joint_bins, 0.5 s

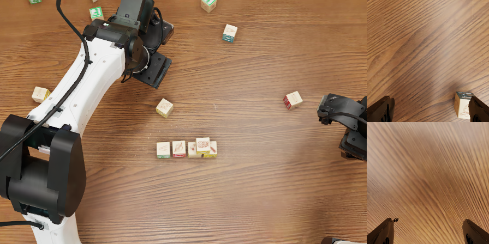R joints -15 87 68 -73 -1 -75, 243 -316 133, -1 0 -100, 87 -49 -1, 62. L joints -18 115 93 -49 4 13, 435 92 107, 29 -19 -94, -53 -85 1, 61. Camera 28 30 890, 33 -1 -94, -3 -100 0

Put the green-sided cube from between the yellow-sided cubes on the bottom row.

128 128 128 128 128 128 161 139 149 156 125 116 95 161
